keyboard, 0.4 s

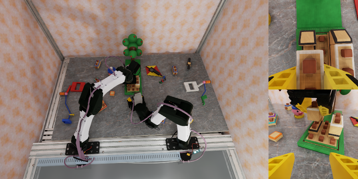R 1 890 476, -34 26 90, 94 0 35, 56. L -33 866 603, 2 88 47, 100 -2 0, 31. Camera 956, 0 85 52, 100 0 0

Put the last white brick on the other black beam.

R> x1 L> f11 w1 x31
